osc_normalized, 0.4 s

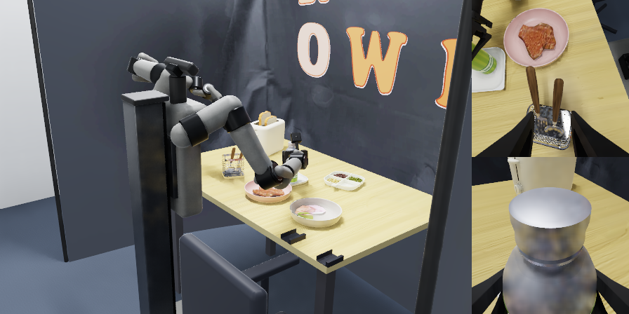R 603 49 115, 41 87 -28, 90 -43 -1, 61. L 396 234 248, -2 -67 -74, -98 16 -12, 33. Base. Camera -733 -1448 843, 54 77 -34, 82 -57 0

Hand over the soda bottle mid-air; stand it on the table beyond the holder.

[-0.021, 0.009, 0.063, -0.027, 0.027, 0.007, 0.55, 0.000, 0.000, 0.000, 0.000, 0.000, 0.000, 0.24, 0.000, 0.000, 0.000]
